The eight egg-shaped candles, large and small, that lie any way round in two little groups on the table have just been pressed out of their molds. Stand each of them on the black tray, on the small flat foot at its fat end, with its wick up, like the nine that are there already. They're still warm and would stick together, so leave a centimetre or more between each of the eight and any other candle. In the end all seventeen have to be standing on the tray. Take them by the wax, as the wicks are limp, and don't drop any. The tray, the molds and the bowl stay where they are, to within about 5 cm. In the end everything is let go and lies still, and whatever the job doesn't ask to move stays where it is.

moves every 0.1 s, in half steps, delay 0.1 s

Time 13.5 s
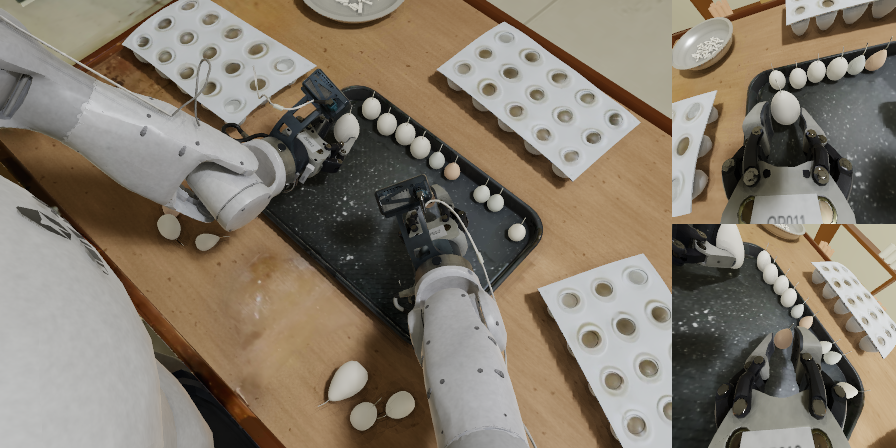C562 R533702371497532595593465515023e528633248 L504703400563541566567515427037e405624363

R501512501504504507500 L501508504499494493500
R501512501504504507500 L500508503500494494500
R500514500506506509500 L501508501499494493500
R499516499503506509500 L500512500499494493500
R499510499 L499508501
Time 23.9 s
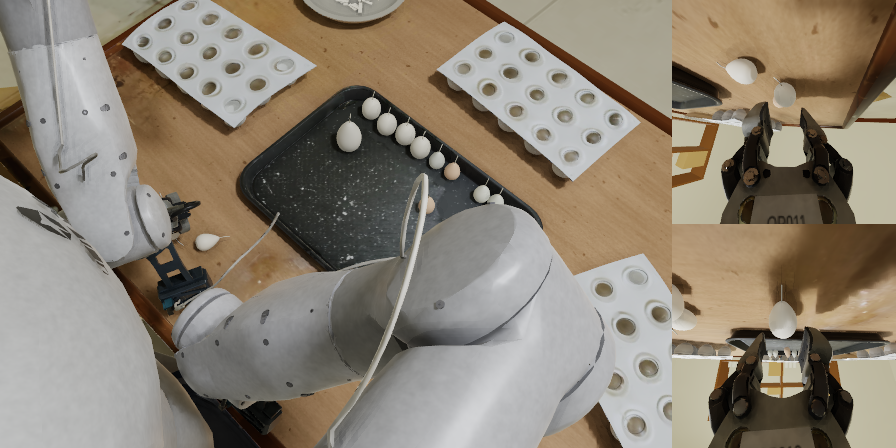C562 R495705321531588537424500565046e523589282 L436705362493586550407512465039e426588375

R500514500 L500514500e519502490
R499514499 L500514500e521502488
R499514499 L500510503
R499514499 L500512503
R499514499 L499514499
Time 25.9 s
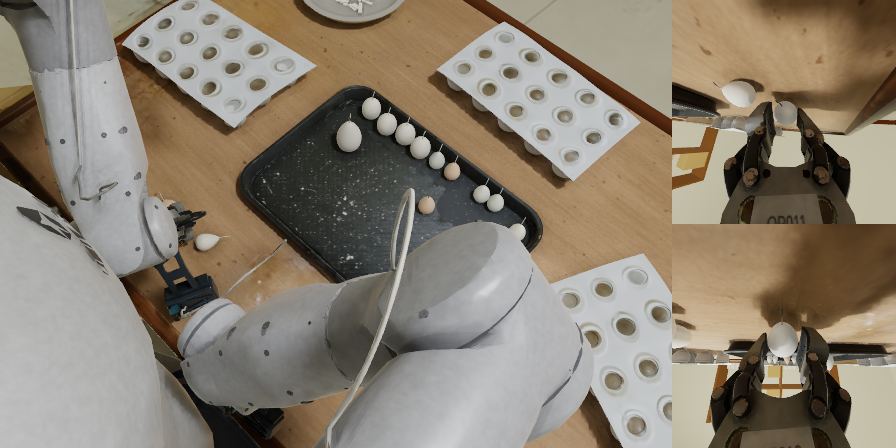C562 R495711320531588536423500564039e523594282 L437711362494586550407513466030e430590372

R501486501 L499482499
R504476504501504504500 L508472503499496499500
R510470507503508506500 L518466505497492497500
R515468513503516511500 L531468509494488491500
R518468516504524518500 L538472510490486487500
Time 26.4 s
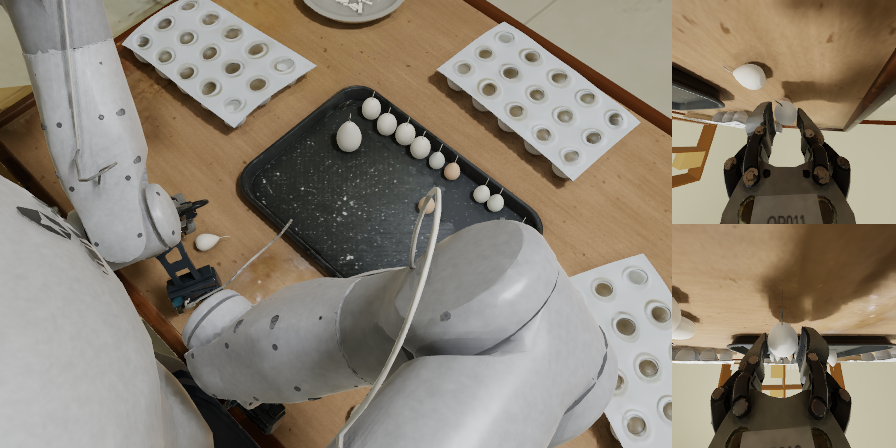C562 R496706321529589535428496569039e526590279 L440705363494588548409515462030e428585374

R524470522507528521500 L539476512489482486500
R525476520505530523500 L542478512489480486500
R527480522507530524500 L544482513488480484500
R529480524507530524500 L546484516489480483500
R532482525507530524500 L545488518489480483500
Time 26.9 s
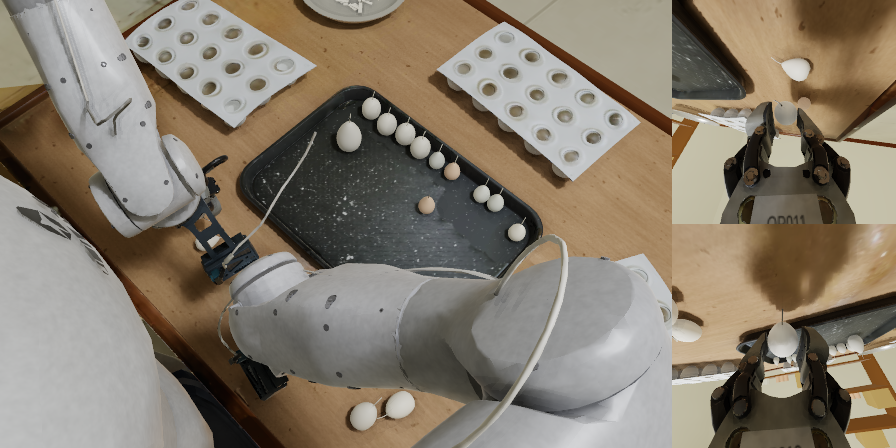C562 R502701325518593532451480585039e535587271 L451700365498593537419521445030e421579378

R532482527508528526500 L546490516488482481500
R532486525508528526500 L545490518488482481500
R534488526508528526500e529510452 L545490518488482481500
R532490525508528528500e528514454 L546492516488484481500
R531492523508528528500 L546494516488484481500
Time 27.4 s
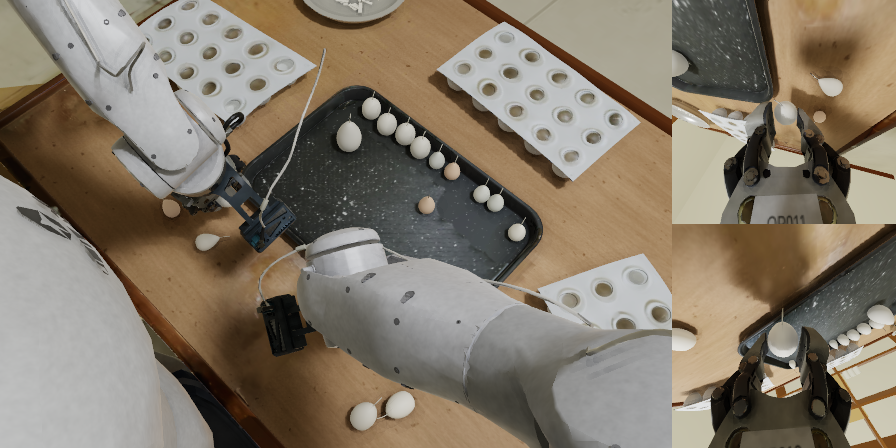C562 R510698331503593536480466592039e542587260 L463698368510596527432526431030e414578380

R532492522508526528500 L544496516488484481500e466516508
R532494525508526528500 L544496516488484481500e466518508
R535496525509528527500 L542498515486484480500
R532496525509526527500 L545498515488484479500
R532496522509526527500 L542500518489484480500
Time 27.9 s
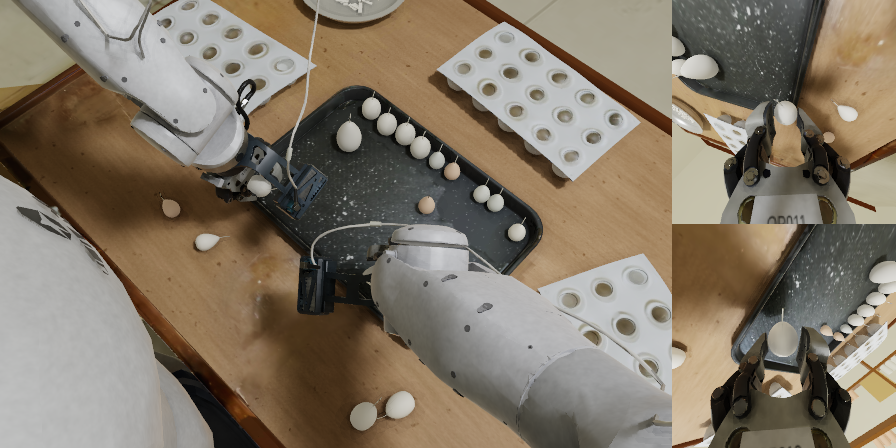C562 R517697337489589543512458590039e546591251 L474697372524595518447528420030e408581381

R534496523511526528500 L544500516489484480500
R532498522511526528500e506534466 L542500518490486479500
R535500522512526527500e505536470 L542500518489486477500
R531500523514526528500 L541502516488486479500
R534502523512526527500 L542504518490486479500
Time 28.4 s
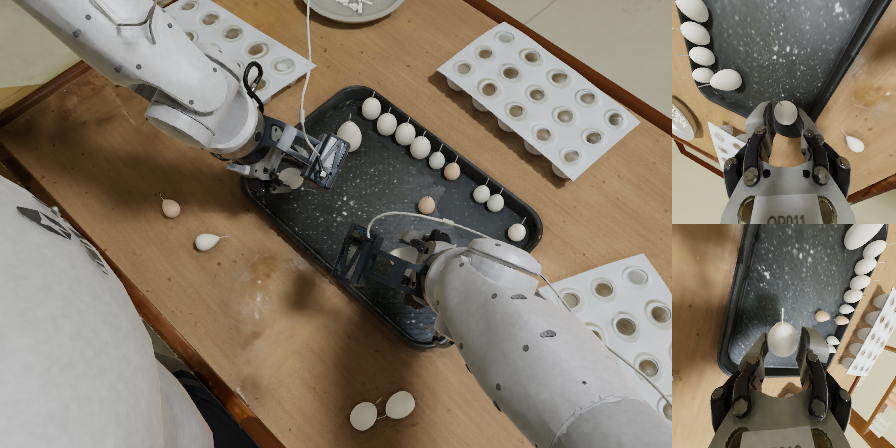C562 R524696342479581555539456580039e548598244 L485697374539591512461529412030e406585381

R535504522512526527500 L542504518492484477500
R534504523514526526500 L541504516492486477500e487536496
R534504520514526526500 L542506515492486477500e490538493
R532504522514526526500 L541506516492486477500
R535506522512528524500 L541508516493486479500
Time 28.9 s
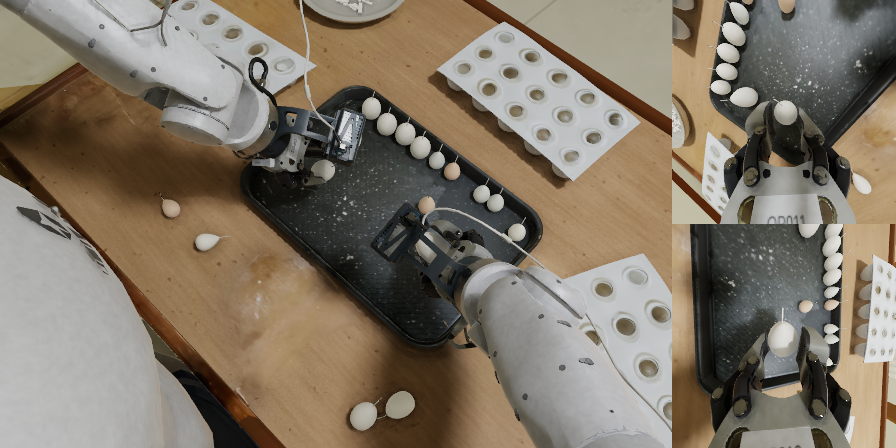C562 R533696349475566571569461561039e547606241 L498698379558581512480528406030e404594380

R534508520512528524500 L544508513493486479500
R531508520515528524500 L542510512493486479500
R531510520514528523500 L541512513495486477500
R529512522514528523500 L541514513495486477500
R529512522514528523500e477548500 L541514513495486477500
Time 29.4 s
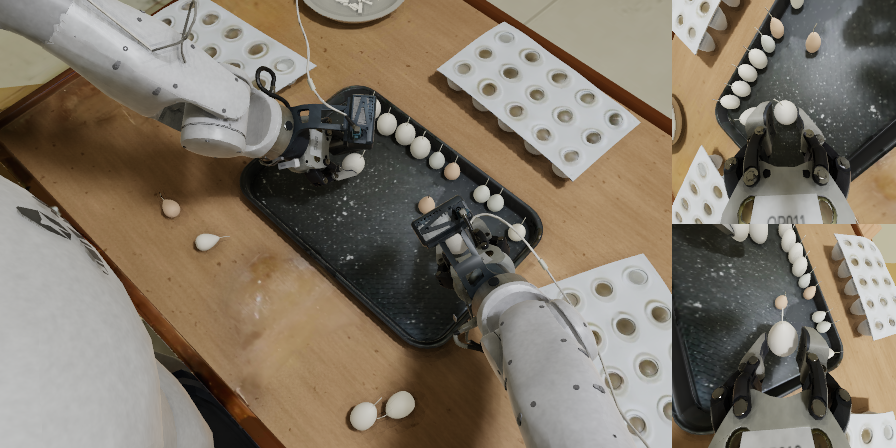C562 R542698354482551584589472536039e543615240 L509700382572567516497526403030e406603376

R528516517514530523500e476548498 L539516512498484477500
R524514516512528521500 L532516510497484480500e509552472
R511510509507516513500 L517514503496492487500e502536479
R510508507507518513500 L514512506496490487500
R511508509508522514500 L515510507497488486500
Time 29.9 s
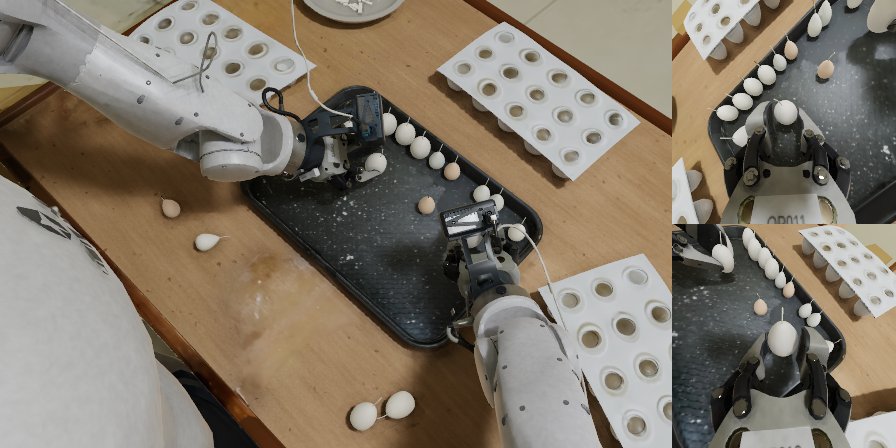C562 R548701357494541591598484514039e539623241 L517702385580555523512523403030e409613371

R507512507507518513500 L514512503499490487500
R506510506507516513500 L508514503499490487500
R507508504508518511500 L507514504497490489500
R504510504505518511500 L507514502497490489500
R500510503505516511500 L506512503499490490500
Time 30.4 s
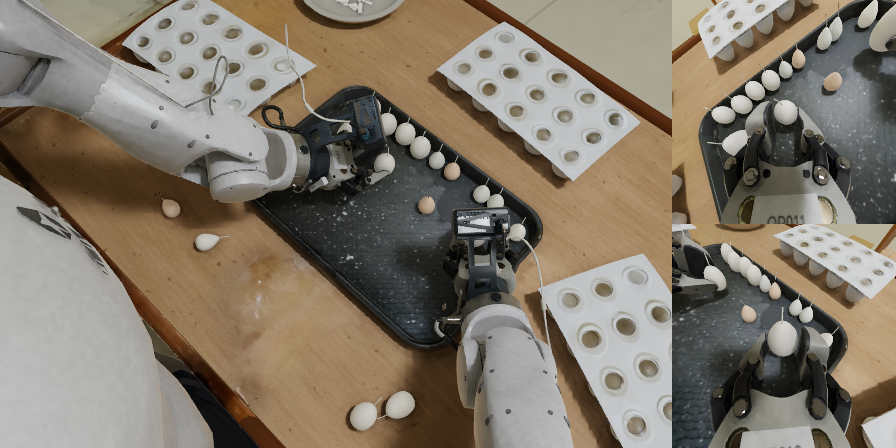C562 R549704358505535593600495497039e535628241 L520705386584545529523520405030e411619366

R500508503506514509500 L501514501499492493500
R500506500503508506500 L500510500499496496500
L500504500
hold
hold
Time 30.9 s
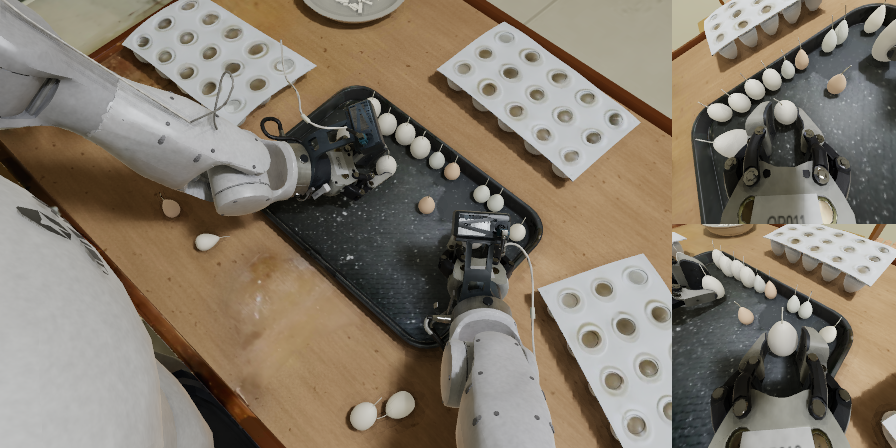C562 R550705359509533594600499491039e533631241 L520706386585542532527518405030e412623362

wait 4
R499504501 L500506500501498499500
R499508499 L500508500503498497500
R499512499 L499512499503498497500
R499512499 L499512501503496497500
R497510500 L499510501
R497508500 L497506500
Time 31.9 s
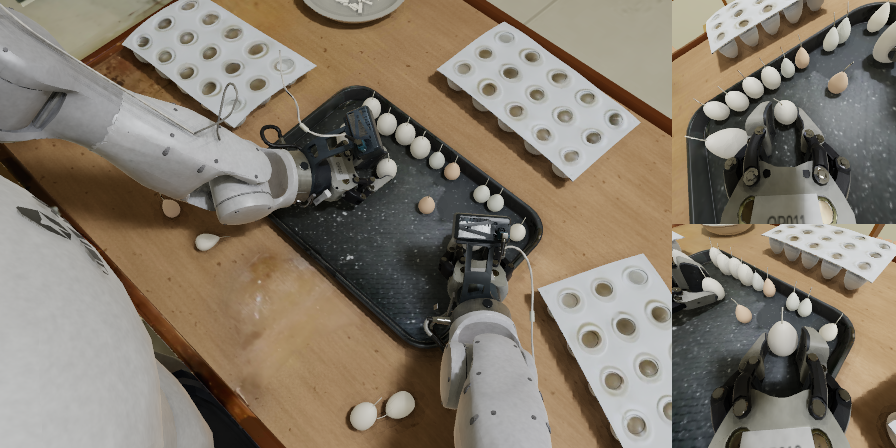C562 R550707359509533594600499490039e532631242 L521709386585540534529519406030e413625360

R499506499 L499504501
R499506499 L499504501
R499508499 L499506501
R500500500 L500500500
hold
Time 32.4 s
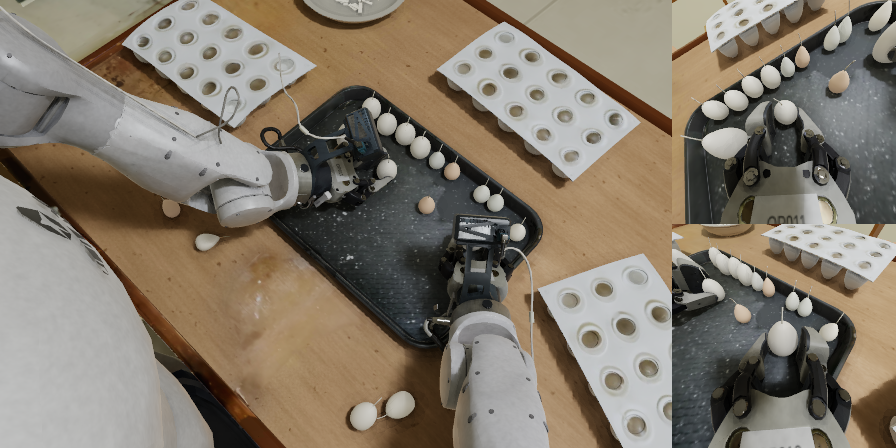C562 R550707359509533594600500490039e531632242 L521709386585539535529520406030e414625359

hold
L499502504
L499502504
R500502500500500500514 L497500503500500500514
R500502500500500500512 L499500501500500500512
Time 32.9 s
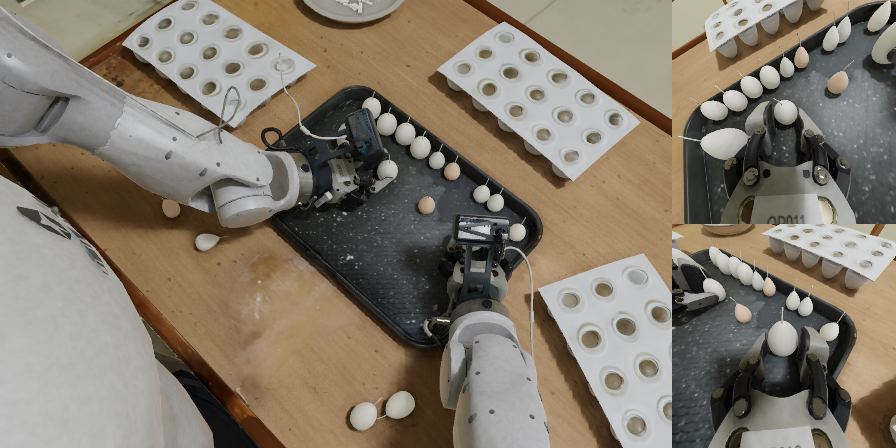C562 R550707359509533594600500490043e532632241 L521709386585539535529519406033e413625360

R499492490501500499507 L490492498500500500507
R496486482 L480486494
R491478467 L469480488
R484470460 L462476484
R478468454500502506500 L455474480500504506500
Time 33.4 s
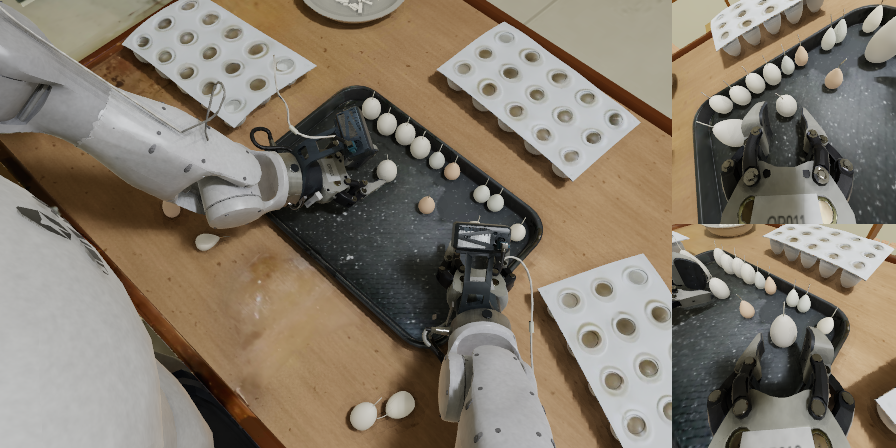C562 R548703352510533594599499490050e535629234 L515705383585539535530519406040e407622364

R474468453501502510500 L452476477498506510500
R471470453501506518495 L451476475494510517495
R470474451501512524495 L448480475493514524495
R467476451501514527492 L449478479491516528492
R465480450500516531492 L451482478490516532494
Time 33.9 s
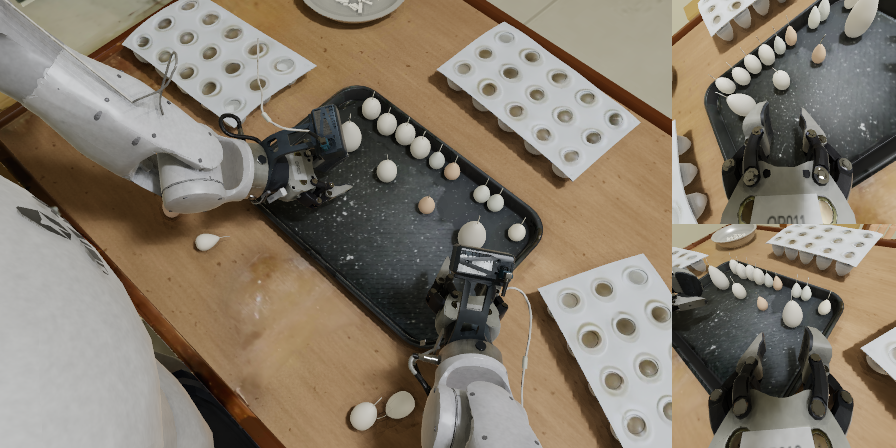C562 R542697340512535593597516482044e539625219 L502701377578557524517518403034e397611373

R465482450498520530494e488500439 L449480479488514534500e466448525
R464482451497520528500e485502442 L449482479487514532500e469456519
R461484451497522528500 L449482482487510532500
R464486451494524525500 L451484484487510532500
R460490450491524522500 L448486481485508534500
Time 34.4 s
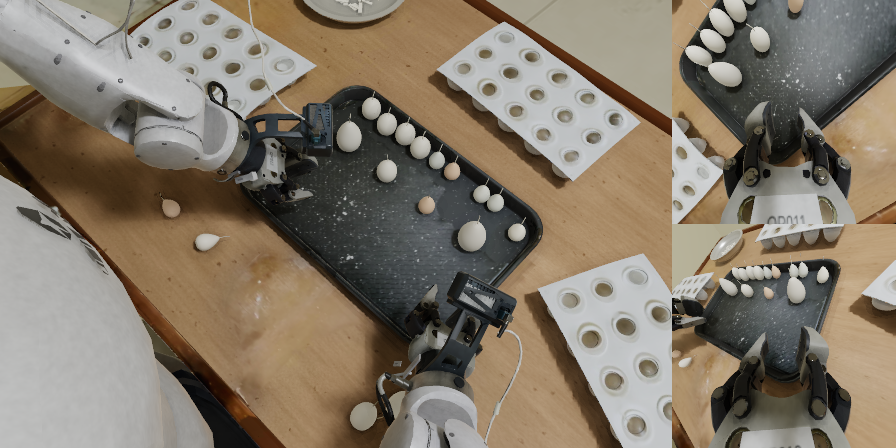C562 R534694326521543588584538461038e537624206 L488699371558581507501507400031e391599379

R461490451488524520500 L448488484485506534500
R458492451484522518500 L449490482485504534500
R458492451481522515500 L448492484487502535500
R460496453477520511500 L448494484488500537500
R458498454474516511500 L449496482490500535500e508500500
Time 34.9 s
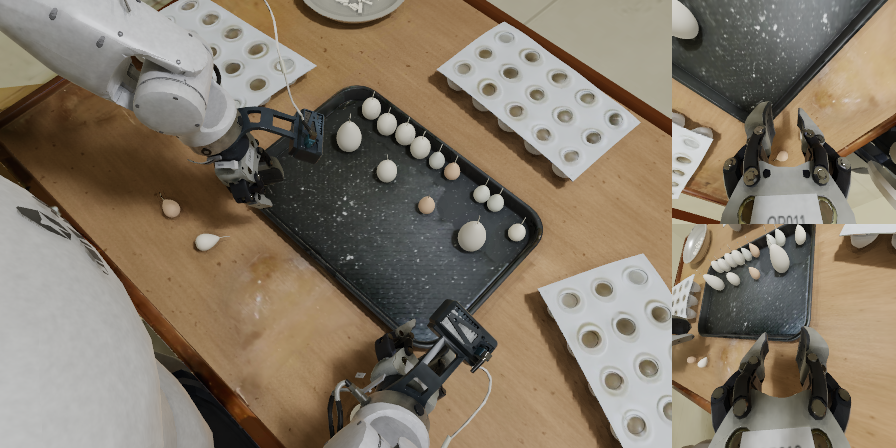C562 R525693312532561573568539437038e536623201 L473697366527596493499493400031e392593381

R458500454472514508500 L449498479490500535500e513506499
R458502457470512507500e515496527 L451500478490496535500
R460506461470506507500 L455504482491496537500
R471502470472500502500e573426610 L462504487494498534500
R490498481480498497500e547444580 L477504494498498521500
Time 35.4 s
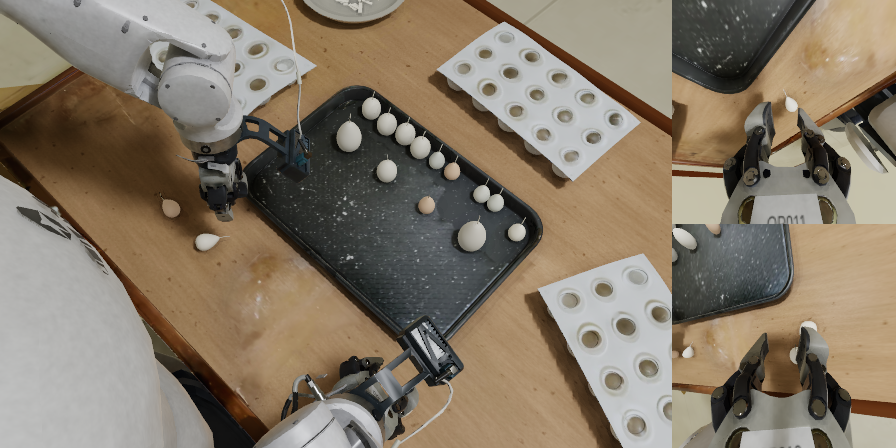C562 R515696300532581549557525422038e541619210 L459698360494599484505484401031e397594380

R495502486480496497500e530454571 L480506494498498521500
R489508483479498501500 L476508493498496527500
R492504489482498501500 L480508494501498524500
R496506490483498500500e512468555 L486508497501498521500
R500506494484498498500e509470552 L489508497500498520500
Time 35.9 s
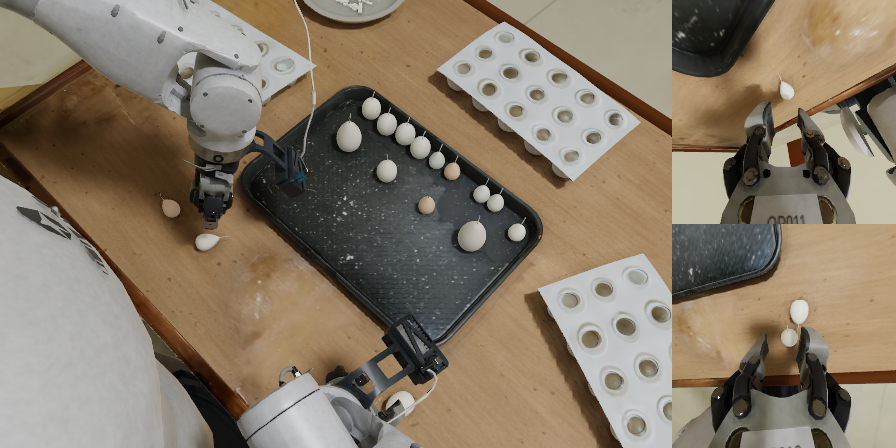C562 R511698295530589534558511419038e547610226 L454699358474595483510485402031e406596379

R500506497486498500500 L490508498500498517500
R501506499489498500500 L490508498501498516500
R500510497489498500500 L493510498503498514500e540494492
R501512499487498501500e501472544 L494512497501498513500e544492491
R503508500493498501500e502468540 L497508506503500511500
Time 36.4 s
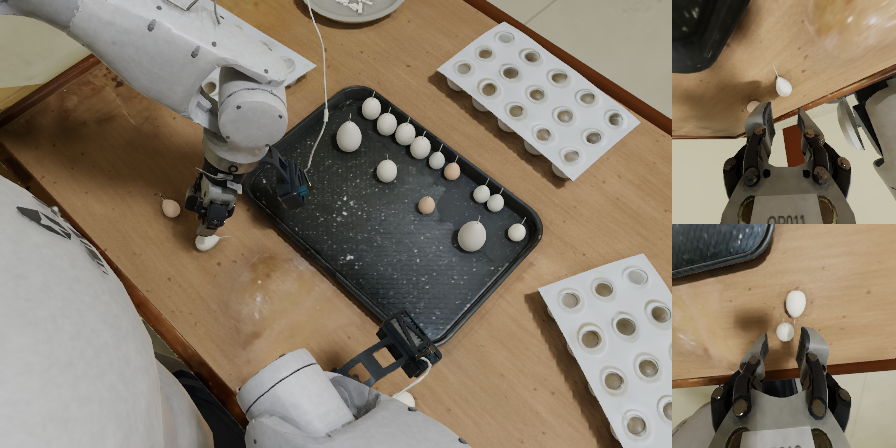C562 R510701294527594523559502419038e548605235 L452701356462591482514486402031e413597377

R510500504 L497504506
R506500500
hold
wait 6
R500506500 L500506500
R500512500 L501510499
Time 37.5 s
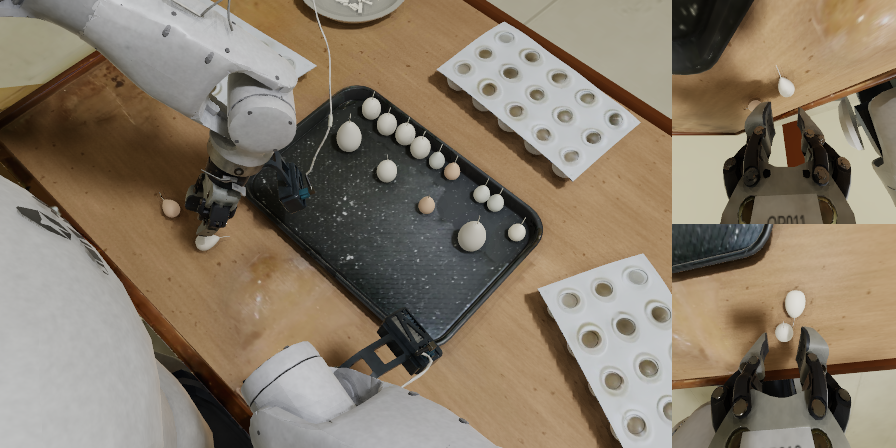C562 R511701294528593523560502420038e548601240 L452702357460590482515487402031e417597376

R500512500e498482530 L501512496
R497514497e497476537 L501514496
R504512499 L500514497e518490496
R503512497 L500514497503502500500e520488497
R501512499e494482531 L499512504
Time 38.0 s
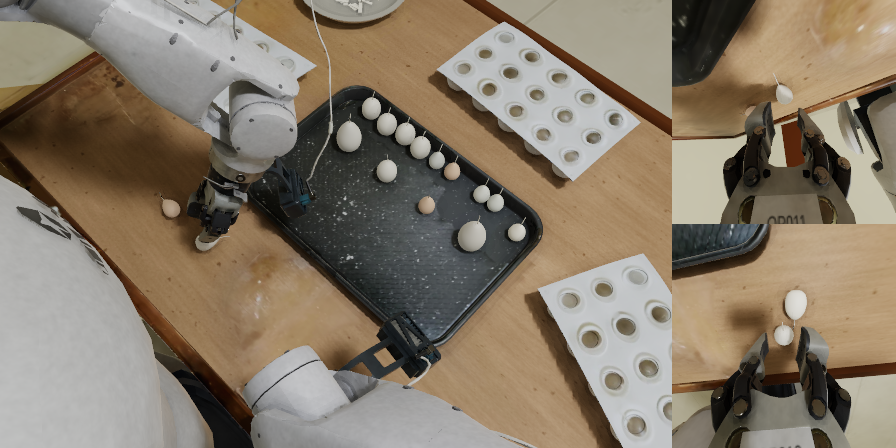C562 R511704294528593523559502420038e547599245 L452705356460590483515487402031e419597375

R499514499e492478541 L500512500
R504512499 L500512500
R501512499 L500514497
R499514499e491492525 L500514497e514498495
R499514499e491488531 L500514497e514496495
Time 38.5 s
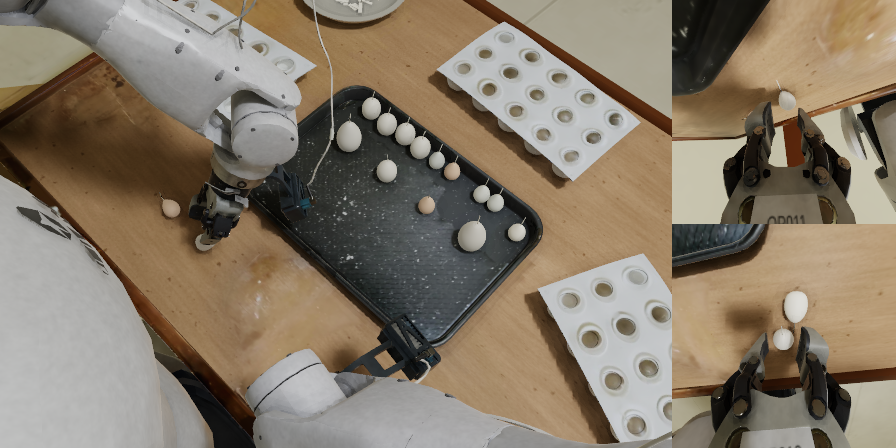C562 R510708294527593523559502419038e546597250 L452708356460590483515488402031e421598374

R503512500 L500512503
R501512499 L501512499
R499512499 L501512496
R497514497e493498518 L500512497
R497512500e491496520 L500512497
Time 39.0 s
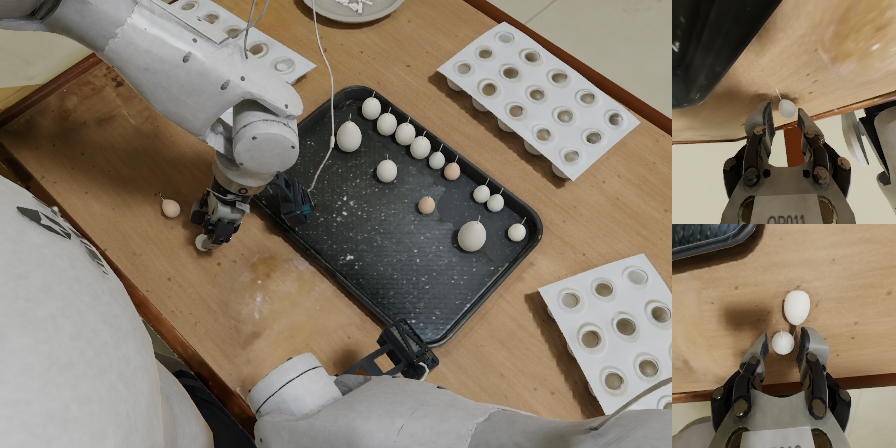C562 R510710294528593523559502420038e545596254 L452711356460590484514489402031e423599373

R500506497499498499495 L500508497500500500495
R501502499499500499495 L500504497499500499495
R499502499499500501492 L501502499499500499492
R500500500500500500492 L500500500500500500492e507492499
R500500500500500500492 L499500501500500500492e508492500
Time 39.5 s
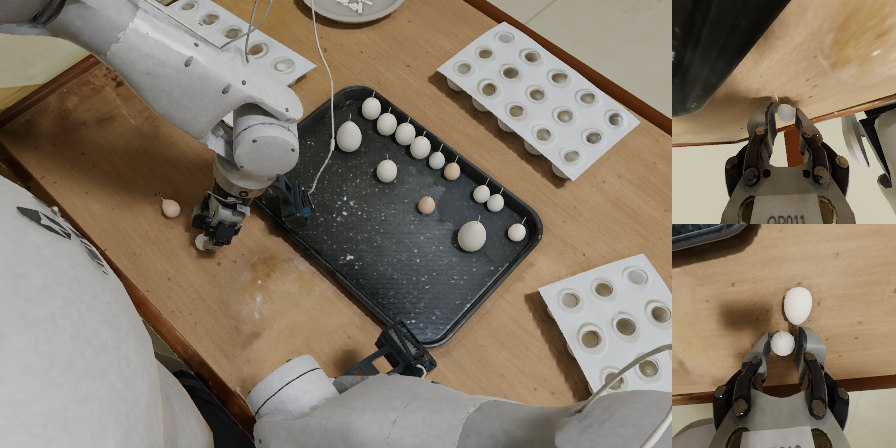C562 R511711294528593522560501420031e544596256 L452712356460590483515488402023e423599373

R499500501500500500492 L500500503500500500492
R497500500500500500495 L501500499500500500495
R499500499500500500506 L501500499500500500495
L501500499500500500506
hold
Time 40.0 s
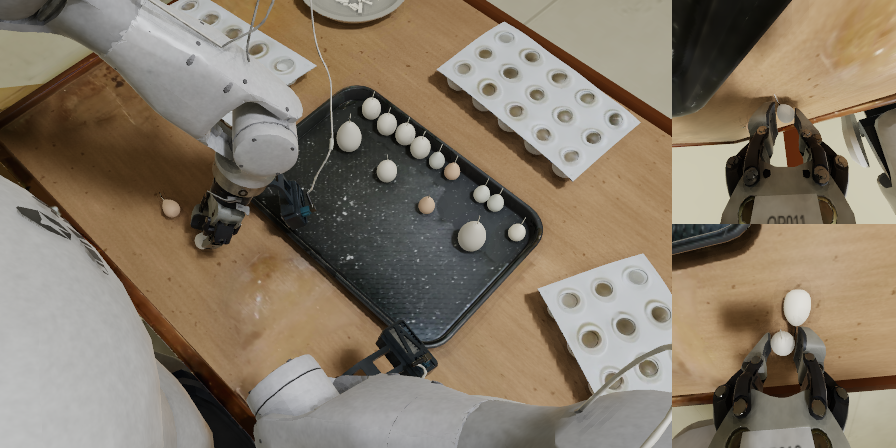C562 R511711294528593522559501420031e544595256 L452712356460590483514488402022e424598373

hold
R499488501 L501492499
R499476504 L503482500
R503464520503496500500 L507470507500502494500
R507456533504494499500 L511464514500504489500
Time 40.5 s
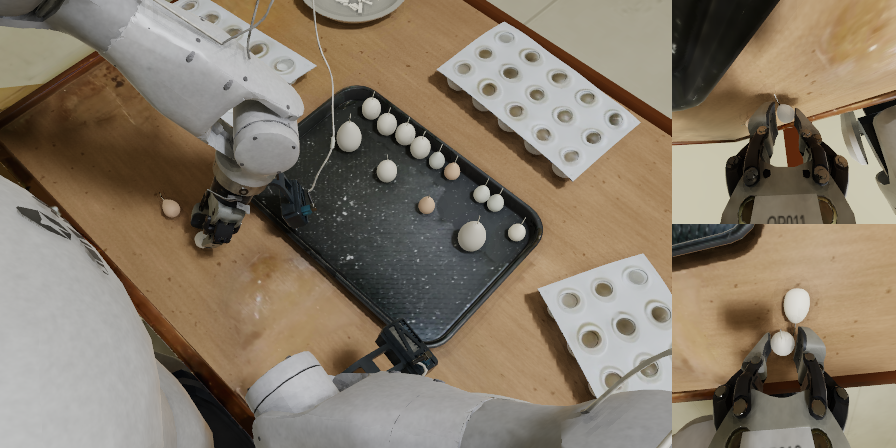C562 R511708295528593522560501420031e544593257 L452709356460590483514488402022e422596374

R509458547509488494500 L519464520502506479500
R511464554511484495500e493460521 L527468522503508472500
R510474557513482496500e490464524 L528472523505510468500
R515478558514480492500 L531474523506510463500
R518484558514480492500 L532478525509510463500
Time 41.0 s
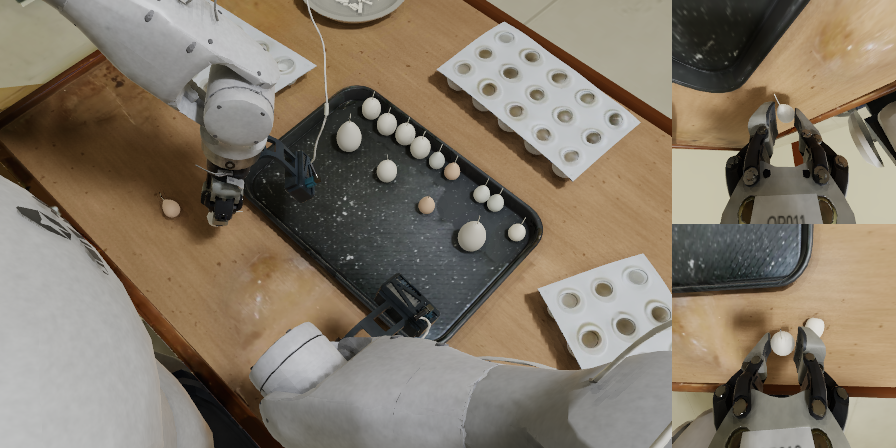C562 R513699308528589536571506430031e543585260 L459702362484598489503490401022e413588379

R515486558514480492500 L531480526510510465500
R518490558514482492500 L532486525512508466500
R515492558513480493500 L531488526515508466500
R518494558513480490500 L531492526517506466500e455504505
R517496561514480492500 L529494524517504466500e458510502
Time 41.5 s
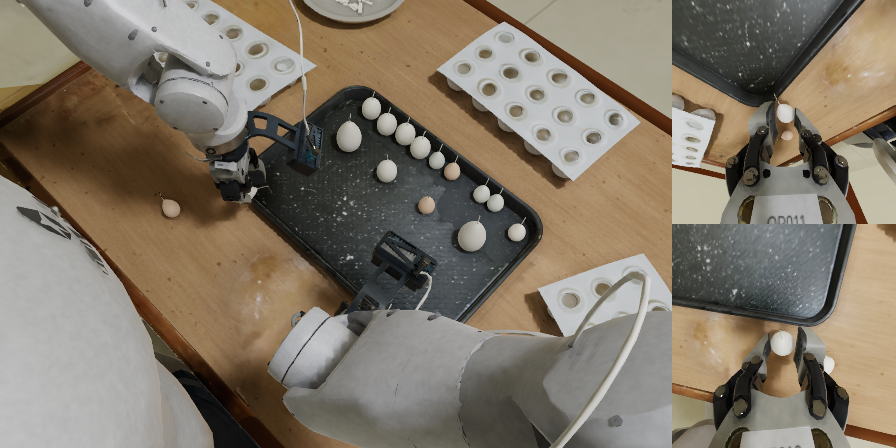C562 R516697324525582552583509446031e540582264 L469698370516599504494505400022e403584382

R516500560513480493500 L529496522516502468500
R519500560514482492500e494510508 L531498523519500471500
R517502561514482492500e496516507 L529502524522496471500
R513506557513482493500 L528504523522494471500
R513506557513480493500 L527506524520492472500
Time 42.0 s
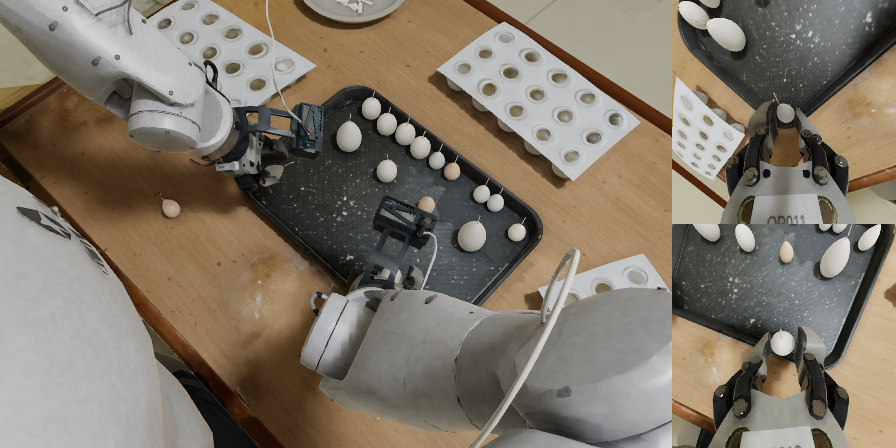C562 R519696340519572566592509463031e538584268 L479697378544587523500526403022e397589381

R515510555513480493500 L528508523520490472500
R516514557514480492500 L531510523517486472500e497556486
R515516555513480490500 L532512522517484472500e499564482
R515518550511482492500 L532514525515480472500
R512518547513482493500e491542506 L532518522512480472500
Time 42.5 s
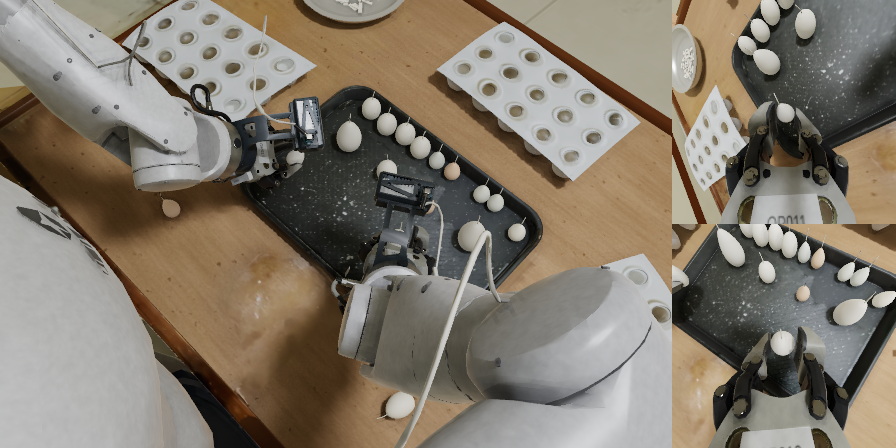C562 R522698354511563577598507480031e534588272 L487698385559569542519539410022e397599379

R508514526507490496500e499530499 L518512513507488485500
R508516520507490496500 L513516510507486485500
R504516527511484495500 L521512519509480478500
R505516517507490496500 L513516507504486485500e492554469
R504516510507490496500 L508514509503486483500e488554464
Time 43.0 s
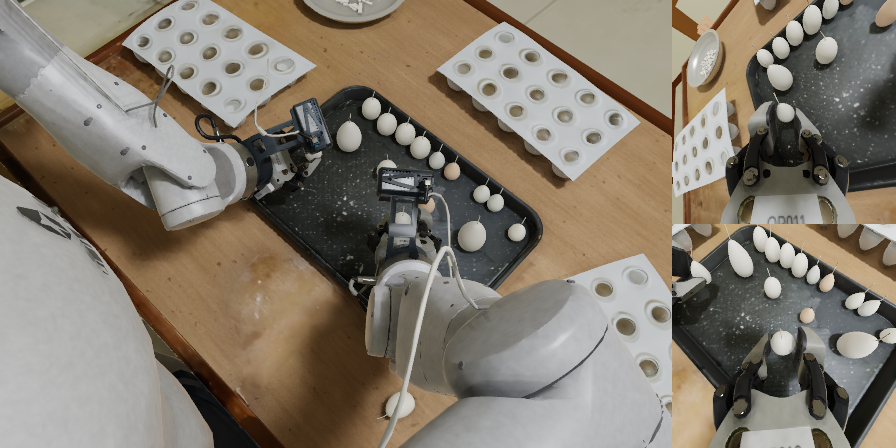C562 R524702362503556583600503494031e532597273 L493701389564552557539541418022e399614372

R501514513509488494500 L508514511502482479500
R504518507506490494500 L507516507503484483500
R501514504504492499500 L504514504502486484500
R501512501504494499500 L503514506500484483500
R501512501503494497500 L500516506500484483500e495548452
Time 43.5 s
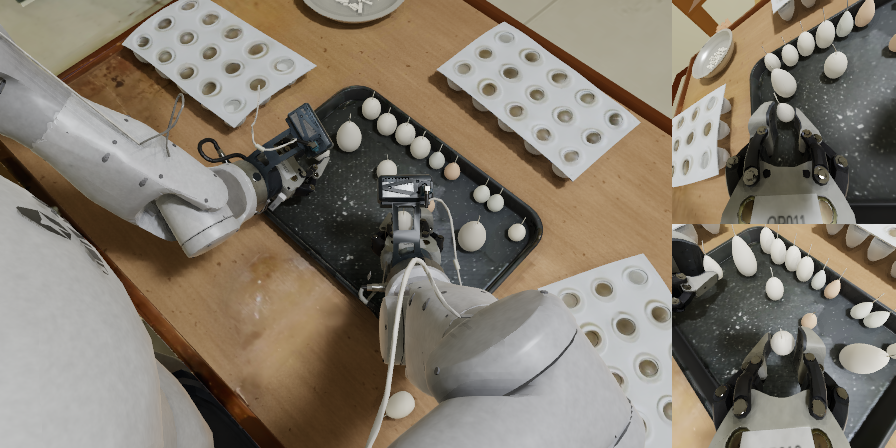C562 R524705364498551586600501502031e530601274 L495704391564540566555535424022e398624364

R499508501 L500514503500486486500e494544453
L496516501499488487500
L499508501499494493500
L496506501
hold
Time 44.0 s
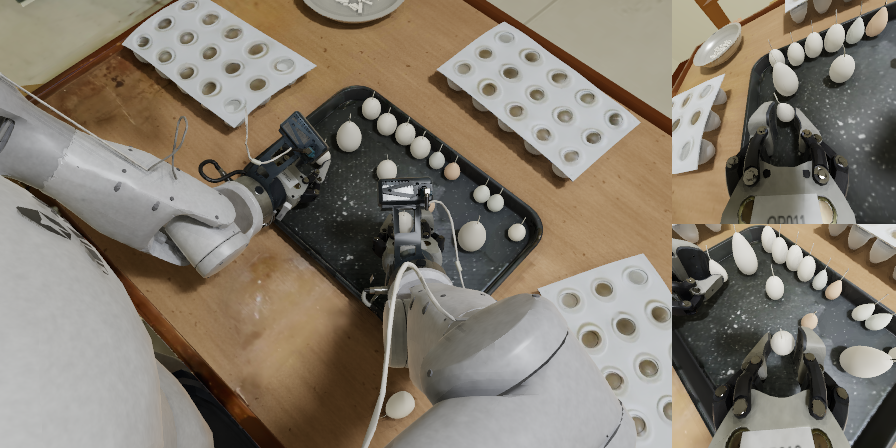C562 R524706364497550587600500504031e530603274 L495706391562534571565529430022e398633355

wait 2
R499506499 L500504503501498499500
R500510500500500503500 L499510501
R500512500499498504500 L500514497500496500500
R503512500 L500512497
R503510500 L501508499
